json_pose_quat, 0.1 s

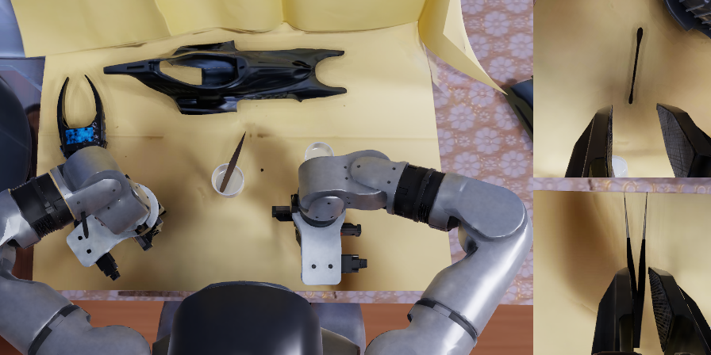R 154 -68 60, -32 4 -95, -3 100 5, 12. L 182 163 56, 0 0 -100, 79 61 0, 29. Camera 101 -8 970, 15 0 -99, 1 -100 0
{"right": {"position": [0.154, -0.068, 0.060], "rotation": [0.162, 0.018, -0.986, -0.025], "gripper": 0.012}, "left": {"position": [0.182, 0.163, 0.056], "rotation": [0.002, -0.439, -0.898, 0.001], "gripper": 0.029}}

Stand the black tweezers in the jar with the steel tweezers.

{"right": {"position": [0.165, -0.043, 0.087], "rotation": [0.142, -0.099, -0.978, -0.113], "gripper": 0.000}, "left": {"gripper": 0.030}}
